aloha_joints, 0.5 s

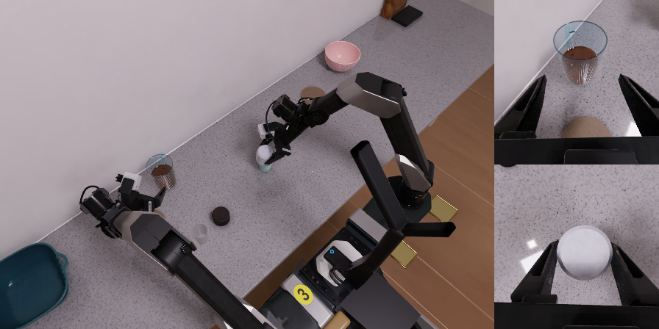R joints 27 118 -71 1 21 -31, 390 -66 86, 28 58 -76, 90 -44 -1, 60. L joints 12 132 -93 5 -60 49, 523 295 116, 48 -77 -42, -85 -52 -1, 93. Camera -50 417 1024, 40 -37 -84, -67 -74 0
[0.212, 2.311, -1.616, 0.088, -1.041, 0.850, 0.99, 0.468, 2.068, -1.243, 0.022, 0.365, -0.545, 0.63]

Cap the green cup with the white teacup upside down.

[0.212, 2.311, -1.616, 0.088, -1.041, 0.850, 1.00, 0.464, 2.095, -1.222, -0.015, 0.366, -0.544, 0.57]
